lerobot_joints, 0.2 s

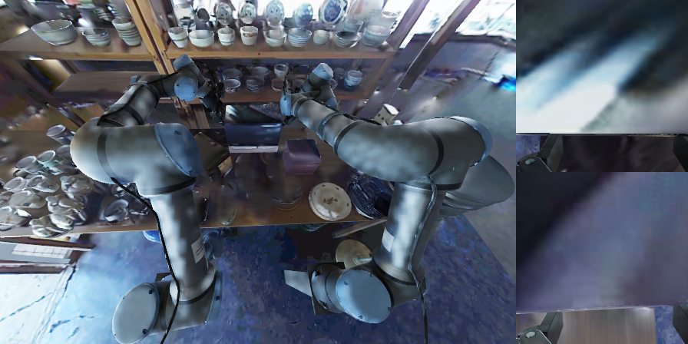R joints -79 -128 -72 -54 112 -79, 787 -178 180, 19 42 -89, 98 0 20, 88. L joints -85 -133 -57 -82 65 94, 785 132 179, 1 -42 -91, -100 -2 0, 88. Camera 81 6 760, 52 -6 -85, -5 -100 3
{"right_j1.pos": -78.5, "right_j2.pos": -127.6, "right_j3.pos": -72.0, "right_j4.pos": -54.1, "right_j5.pos": 112.0, "right_j6.pos": -78.7, "right_grip.pos": 100, "left_j1.pos": -84.7, "left_j2.pos": -132.8, "left_j3.pos": -57.4, "left_j4.pos": -81.8, "left_j5.pos": 65.3, "left_j6.pos": 94.1, "left_grip.pos": 100}

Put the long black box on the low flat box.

{"right_j1.pos": -78.4, "right_j2.pos": -128.1, "right_j3.pos": -72.8, "right_j4.pos": -52.6, "right_j5.pos": 112.2, "right_j6.pos": -78.7, "right_grip.pos": 100, "left_j1.pos": -84.9, "left_j2.pos": -133.2, "left_j3.pos": -58.4, "left_j4.pos": -80.4, "left_j5.pos": 64.8, "left_j6.pos": 94.1, "left_grip.pos": 100}
